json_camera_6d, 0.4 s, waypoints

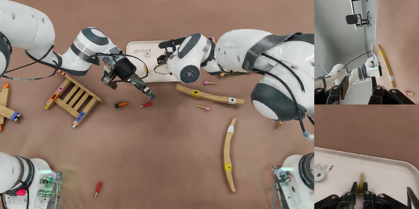R 52 -236 1167, -17 -37 91, 96 -26 8, 11. L -21 -35 930, 71 69 -12, 6 11 99, 40. Camera 1034, -2 -35 -94
{"right": {"position": [0.052, -0.236, 1.167], "rotation": [-0.206, -0.891, -0.404, 0.963, -0.258, 0.077], "gripper": 0.011}, "left": {"position": [-0.021, -0.035, 0.930], "rotation": [-0.702, 0.711, -0.040, 0.058, 0.114, 0.992], "gripper": 0.040}}

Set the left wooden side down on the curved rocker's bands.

{"right": {"position": [0.061, -0.285, 1.008], "rotation": [-0.426, -0.853, -0.302, 0.887, -0.460, 0.049], "gripper": 0.000}, "left": {"position": [-0.021, -0.035, 0.930], "rotation": [-0.701, 0.712, -0.040, 0.058, 0.112, 0.992], "gripper": 0.040}}
